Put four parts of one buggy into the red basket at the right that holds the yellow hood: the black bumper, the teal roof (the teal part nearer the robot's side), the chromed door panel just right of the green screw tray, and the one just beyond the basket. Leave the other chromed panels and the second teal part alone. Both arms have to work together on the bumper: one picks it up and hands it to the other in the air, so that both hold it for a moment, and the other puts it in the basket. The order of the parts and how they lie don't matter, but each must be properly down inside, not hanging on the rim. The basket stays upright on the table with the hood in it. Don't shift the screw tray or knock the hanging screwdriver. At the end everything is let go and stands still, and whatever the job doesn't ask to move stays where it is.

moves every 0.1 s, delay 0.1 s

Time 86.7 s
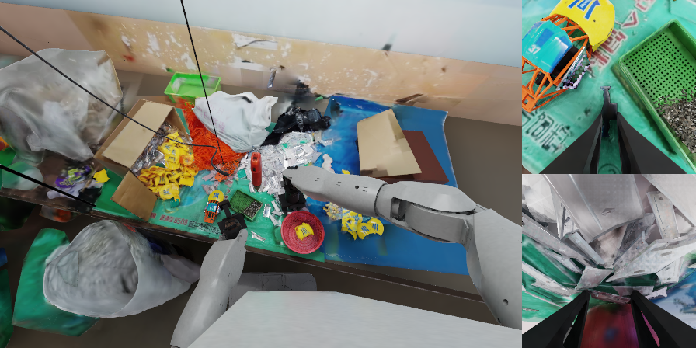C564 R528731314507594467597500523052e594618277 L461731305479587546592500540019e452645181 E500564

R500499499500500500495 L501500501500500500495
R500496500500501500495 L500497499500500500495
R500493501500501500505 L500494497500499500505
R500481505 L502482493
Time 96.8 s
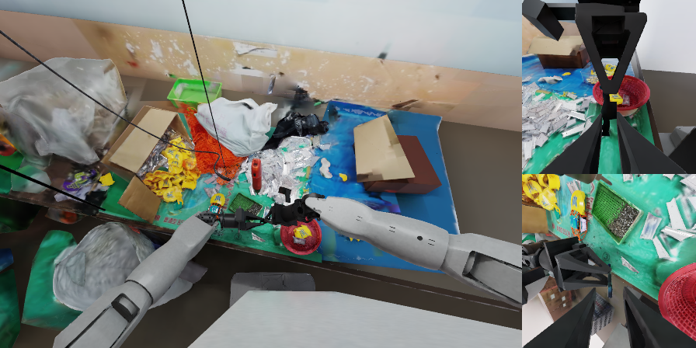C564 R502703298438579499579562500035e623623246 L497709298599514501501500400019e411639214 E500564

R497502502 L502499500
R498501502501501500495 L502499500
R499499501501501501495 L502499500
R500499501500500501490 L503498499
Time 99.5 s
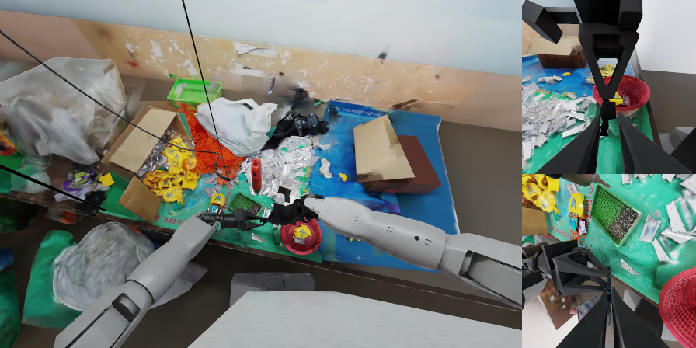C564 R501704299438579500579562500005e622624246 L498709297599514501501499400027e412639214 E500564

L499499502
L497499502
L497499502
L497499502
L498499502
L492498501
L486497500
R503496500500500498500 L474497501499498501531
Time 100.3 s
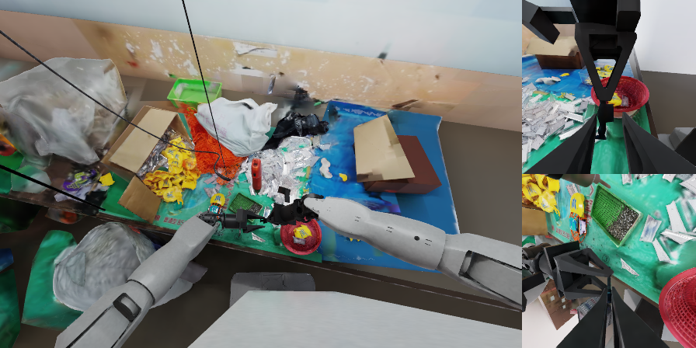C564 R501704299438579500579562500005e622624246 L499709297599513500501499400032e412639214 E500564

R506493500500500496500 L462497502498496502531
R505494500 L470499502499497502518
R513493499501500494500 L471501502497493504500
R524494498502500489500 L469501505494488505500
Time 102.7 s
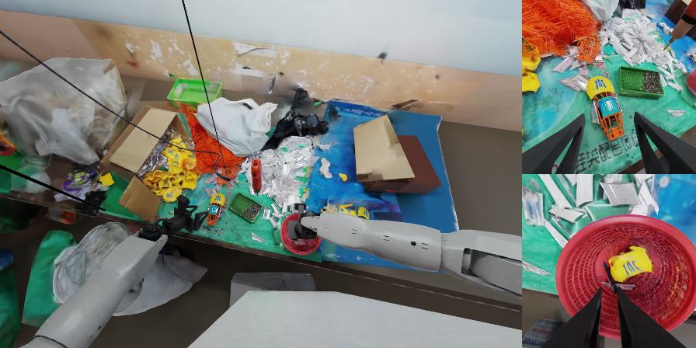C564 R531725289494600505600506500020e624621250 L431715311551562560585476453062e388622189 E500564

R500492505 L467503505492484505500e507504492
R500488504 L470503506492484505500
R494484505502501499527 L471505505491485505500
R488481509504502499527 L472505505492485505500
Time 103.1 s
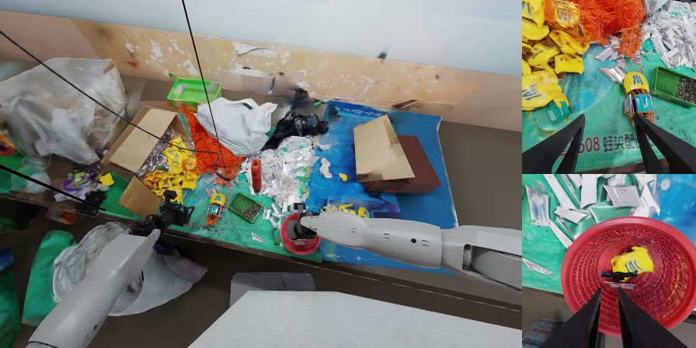C564 R531723289494600505600506501027e623619253 L416716315529573562595481477062e390623187 E500564

R477483516507504499515 L474507506493485505500
R468487518508505498500e475480553 L476509507493486505500
R468487521508504498500e473480554 L485507506495490503500
R464491527511505498500e463482553 L486509506496491502500
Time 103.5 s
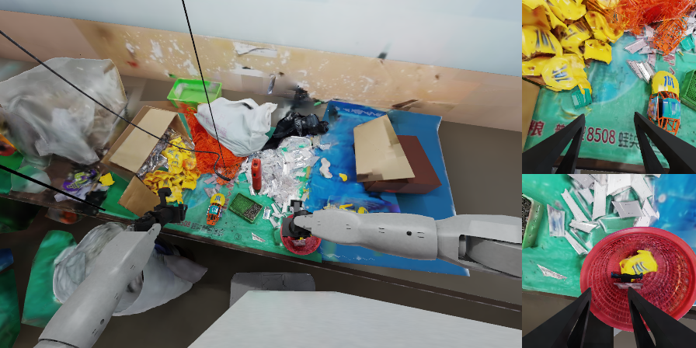C564 R525719292496599511600504495047e620617261 L406720316512581557599487498062e394626188 E500564

R460494532513505497500e455485551 L482512505495489503500
R462497529512504498500e455489542 L482513504494489504500e519514509
R462503526511504498500 L489513508495490503500e522516512
R466511522510505498500 L491517509495489503500
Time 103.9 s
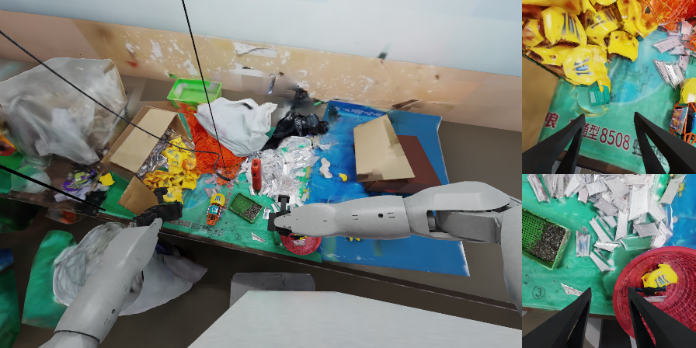C564 R512718301500597525599503489047e606613276 L399725317499586552599493513062e400631191 E500564

R475514512508504497500 L493516508496490503500
R483519505506504497500e467511491 L498515508497493502500e518502520
R487518504505504498500 L497511508498495502500
R489518505505503498500 L498510509499497501500
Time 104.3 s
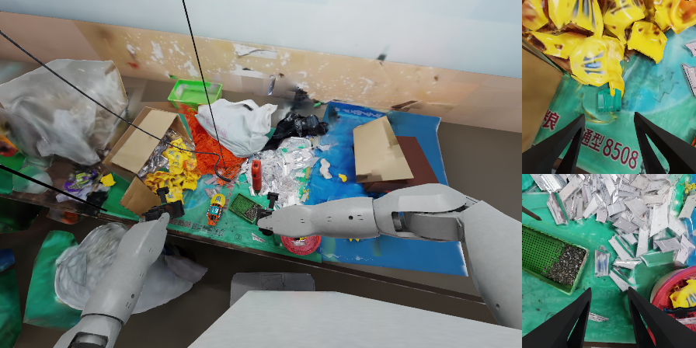C564 R503727307505593536598502483047e593619277 L396735319490589545597498526062e408637198 E500564

R493513504504502498500e486514487 L497506507
R495510504e493516482 L500505504
R499512499501501500500 L500503503500499501500
R503513498 L500504501
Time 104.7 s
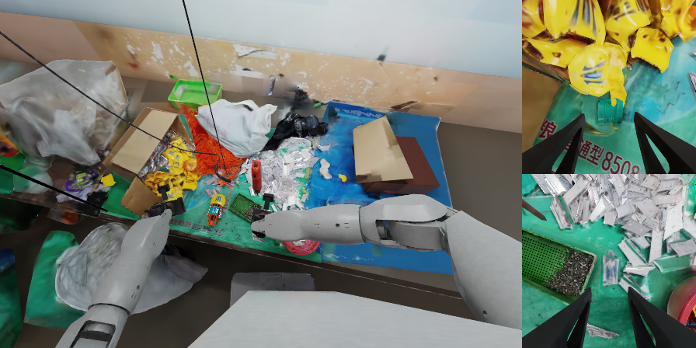C564 R499731310506591540598502481047e587624273 L395736323488588545596499528062e410638202 E500564

R503511499e498514480 L501503501
R502507503501501499500e499516477 L500502502
R502509495 L499500503
R504511492 L500499502
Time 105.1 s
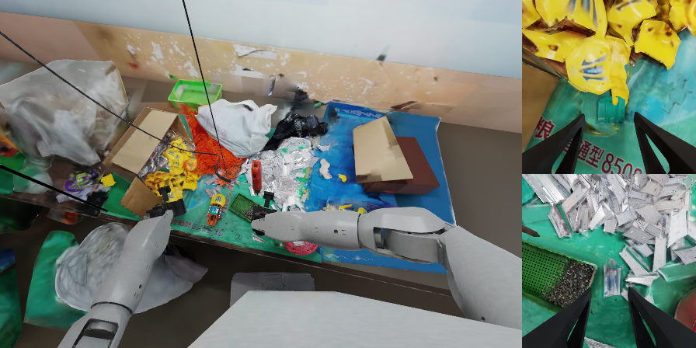C564 R500734313507590543598503479047e586629266 L395739322487589544596499529062e411638203 E500564

R503509498e497510484
R500504501e498511482
R501504495
R502504491
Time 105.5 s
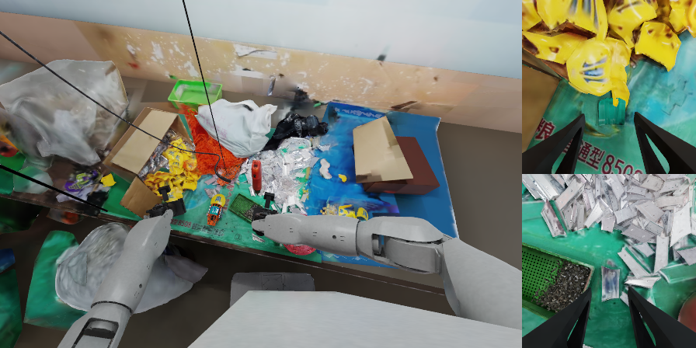C564 R500737313507590542598502479047e585632261 L394739322487589544596500529062e411638203 E500564

R502502497
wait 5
R501501499 L500501500
R501503498 L501502500
R500507497 L502505501
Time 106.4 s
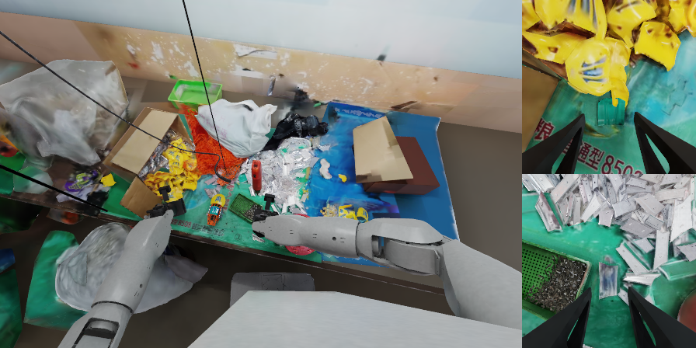C564 R501738312508591542598501479047e585633260 L395739322487589545596500528062e411639203 E500564

R499510497e494508485 L502507502
R498511497e493510483 L502508504
R498513493 L501508504
R499509495 L500505504
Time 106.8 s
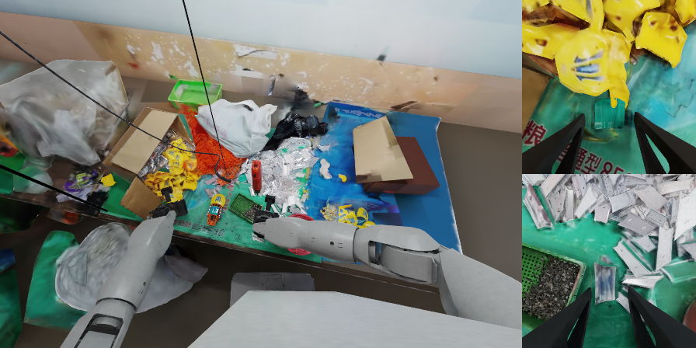C564 R502741312509590542598501478047e583636256 L395742322487589544596500529062e412639205 E500564

R498504501 L499502503
R498502502501500501495 L499500502500500499495
R498501503501500501495e498502496 L499500501500500500495
R499501503501500501490 L500500500500500500490
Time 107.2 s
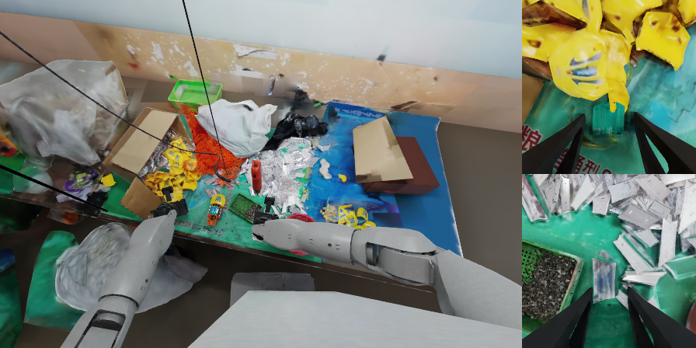C564 R502743311510591541598500478045e582636255 L395744323487589544596500529061e413639206 E500564

R501503499500500500490 L500500500500500499490
R502502500500500500490 L501500500500500499490
R502501500500500500490 L502500500500500499490
R502501500500500500490 L503500500500500499490
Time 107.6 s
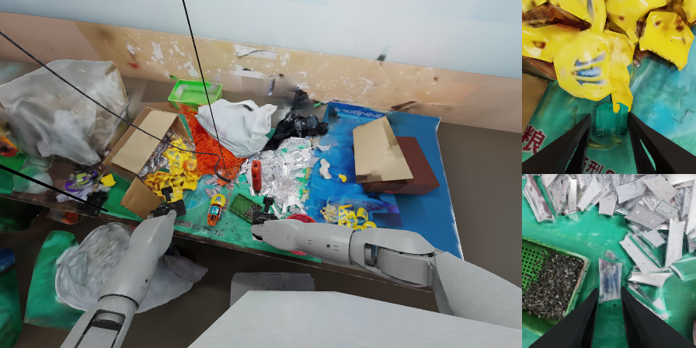C564 R500744311508590542598502479028e581637254 L394744323486588544596501529045e413639207 E500564

R502501500500500499490 L503500500500500499490
R503500500500500499490 L502500500500500499490
R503500500500500500495 L502500500500500499490
R503500500500500500495 L503500500500500499495
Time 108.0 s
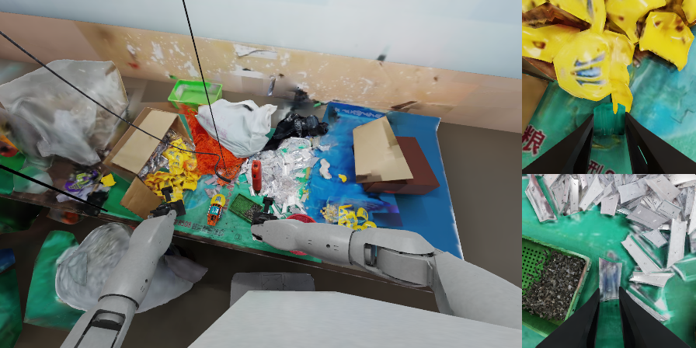C564 R499744311507590542598502479024e581637254 L394744323486588544596501529038e413639207 E500564

R503500500500500499495 L503500500500500499495
R502498499500501499505 L503499499500500499495
R502496499 L503498497500500499505
R501488496 L504494493
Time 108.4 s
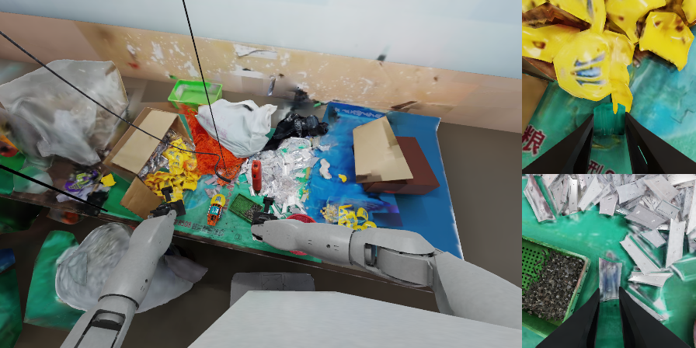C564 R500744311508590542598501479024e581637255 L394744323486588544596501529038e413639206 E500564

R501481494 L504490490
R499469492499499501500 L503481487
R498457497499498501500 L499473487
R504444503498496501500e520442562 L500462490499503499500
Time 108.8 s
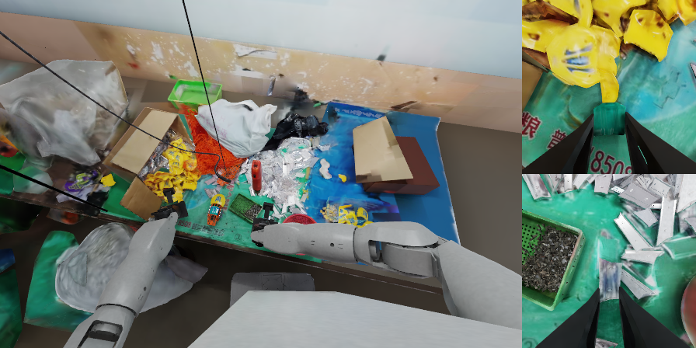C564 R500742304508591540598499480024e584634259 L399741321488589545596499528038e413639202 E500564

R511437501497494500500e526437548 L502456491498506499500
R525442495493491500500e540444533 L511456490496510499500
R535454493492489499500e548457518 L521459491496512498500
R535474498494493499500 L522474493497510498500
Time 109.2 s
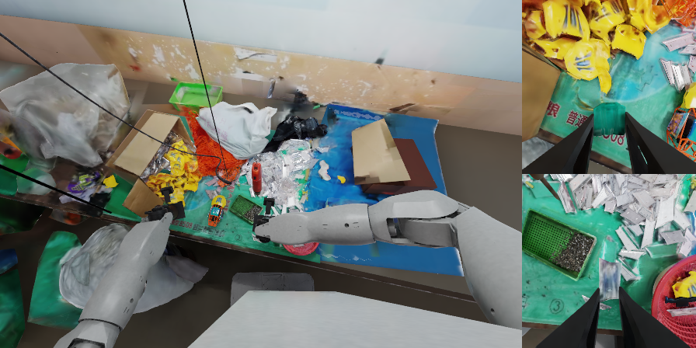C564 R500728302502594535599502488024e591621274 L401730317492590543598499521038e407636195 E500564

R527491496496497499500 L517487493497507499500
R516495494497498500500 L515495493497505499500e486490501
R507494495498497501500e514501489 L512496494498504499500e484490502
R505494496498497501500e512503488 L504495497499504501500
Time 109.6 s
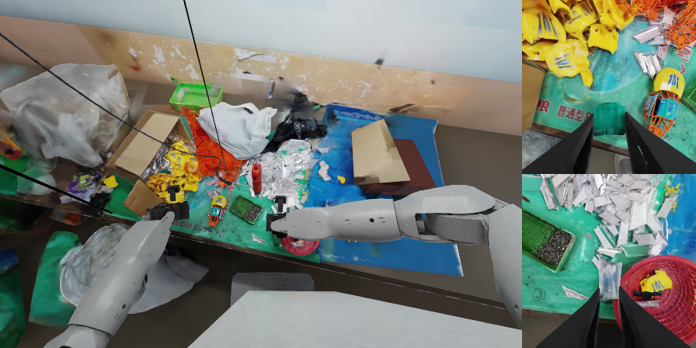C564 R513723301502596528600499496024e604615275 L412724314501592539600495509038e402632193 E500564

R507497495 L500492501499502501500
R509499494 L502494500499502500500
R507497497499499500500 L505495500e487491505
R505496498 L504496500499502500500e484489506
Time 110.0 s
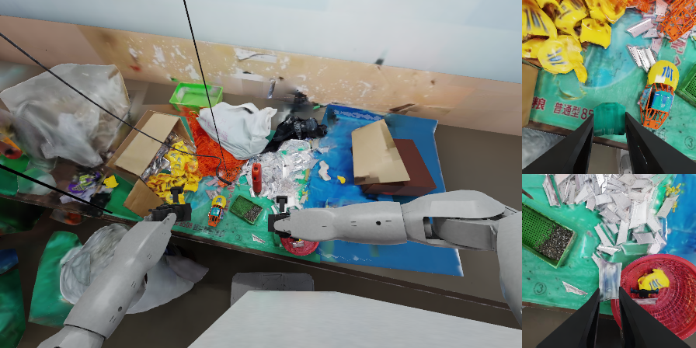C564 R514721300500596527600501497024e608616272 L414723313502592538600496506038e399631193 E500564

R506496498499498500500e508501492 L502494501499503501500
R504497499e506502492 L498494502
R503499498 L499496502
L498498501
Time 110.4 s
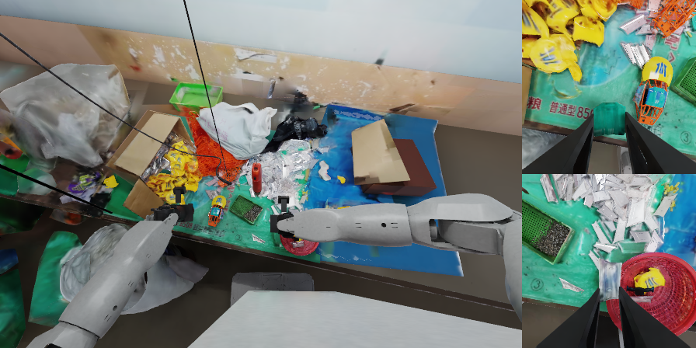C564 R516721299500597526600501499024e610616270 L416723312503593537600496503038e396628194 E500564

R499498499 L498498501
R499499499 L498498501
L498498501
L499498501
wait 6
R505499499 L503499499500501499500
R509500497 L508499497
R521502493 L518499494499504499500
R532505489e528505468 L529499491498506498500e492493504
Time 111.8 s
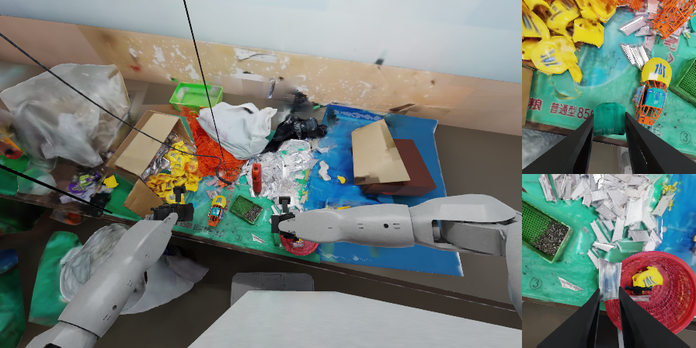C564 R518721299499597526600501500024e612616269 L417722313503593537600496502038e395628194 E500564

R537512487e529510459 L534500489498508497500e490493505
R538520481e527511456 L535499489498508497500
R531519480497501499500 L524497495499506499500
R522521485 L529497495499506498500e495496507
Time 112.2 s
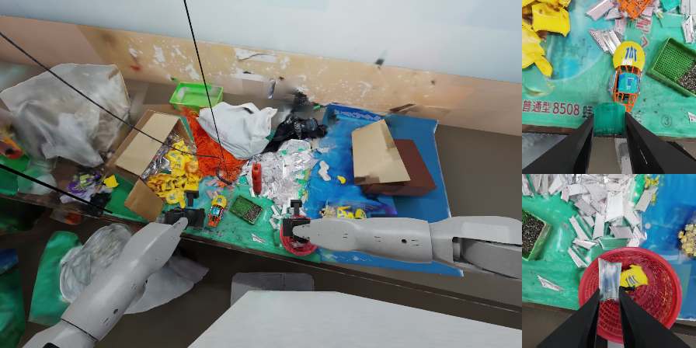C564 R530725295500596527600500500024e620619258 L430723307511594533599492492038e393627195 E500564

R516522493e504510476 L533498493499507497500e494496509
R511518498e501512475 L530498492499506497500
R508518495 L528497494499506498500
R507521489 L533498492498507498500
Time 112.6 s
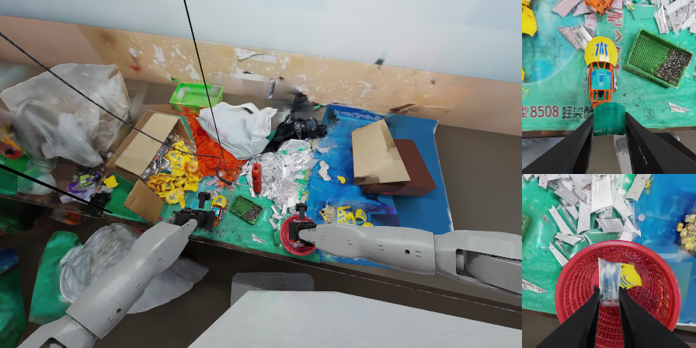C564 R534730295499596527600501499024e622622251 L441722305516594530598488484038e392626198 E500564

R504517492 L531498492499506498500e496497511
R501509499e497507488 L535498492499506496500e496497513
R497504501e497507487 L533497493499507497500
R497504498 L524496498500506499500
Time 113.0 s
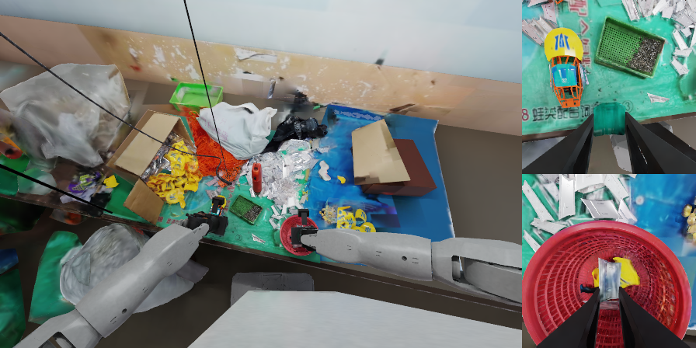C564 R538737291501597525600499500024e622624247 L455723299522594525596484475038e392626200 E500564

R499505494499499501515 L528497496499506498500
R499502497499500501515 L535498492498507497500e501501515
R500500499499500500510 L535499490498506497500e499499516
L532496494499506497500
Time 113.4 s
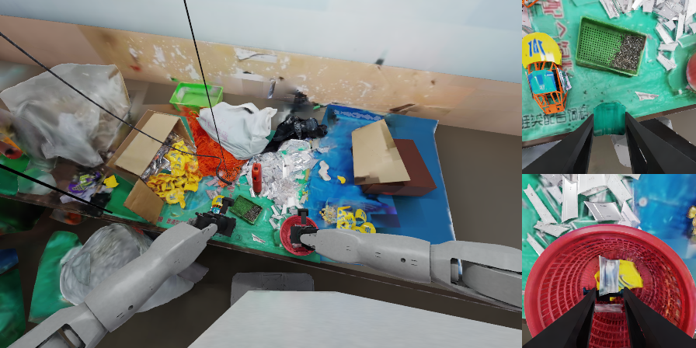C564 R537738292499597525600501500036e621625245 L466723296526594520592482466038e393627205 E500564

L530495499500506497500
Re500502495 L528496498500506498500
R500495501e501501494 L533497494499506497500e504502517
R500492497 L538499489498507497500e504502520
